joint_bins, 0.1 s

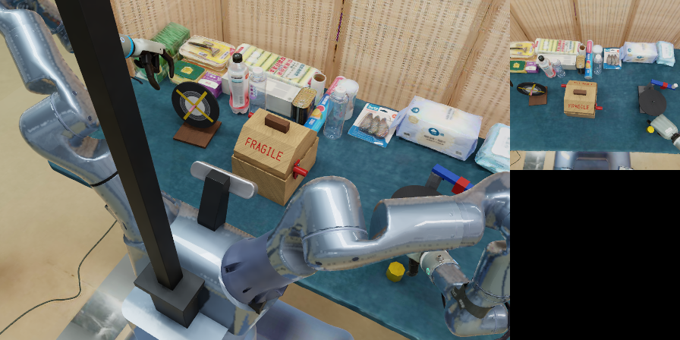R joints 39 -68 -31 -87 -86 74 -18, 290 -346 67, -12 13 -98, 75 66 -1, 51, tips -21 90 125, -36 130 142, -40 79 99, -55 78 85, -68 79 71. L joints -50 -39 3 -89 84 19 -53, 431 400 211, -7 -51 -86, 98 12 -15, 66, tips -3 86 132, 12 138 149, 17 79 86, 33 80 75, 51 81 70. Camera -310 -278 963, 58 31 -76, 47 -88 0

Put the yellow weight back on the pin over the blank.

128 128 128 128 128 128 128 140 128 128 128 128 128 128 128 128 128 128 128 128 128 128 128 128 128 128 128 128 128 128 180 128 128 128 128 128 128 128 128 128 128 128 128 128 128 128
